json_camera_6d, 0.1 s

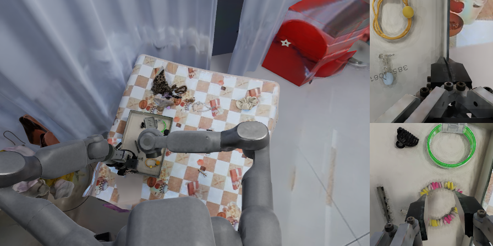R -138 72 1370, -6 3 100, 98 -17 7, 33. L -216 222 1356, 40 43 81, -20 90 -38, 3. Camera 1415, -1 -37 -93
{"right": {"position": [-0.138, 0.072, 1.370], "rotation": [-0.175, -0.984, 0.016, 0.983, -0.173, 0.067], "gripper": 0.033}, "left": {"position": [-0.216, 0.222, 1.356], "rotation": [0.894, 0.015, -0.447, -0.205, 0.903, -0.379], "gripper": 0.003}}

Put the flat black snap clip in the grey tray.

{"right": {"position": [-0.108, 0.072, 1.368], "rotation": [-0.052, -0.998, 0.034, 0.998, -0.051, 0.027], "gripper": 0.038}, "left": {"position": [-0.216, 0.222, 1.356], "rotation": [0.894, 0.014, -0.447, -0.204, 0.902, -0.380], "gripper": 0.000}}
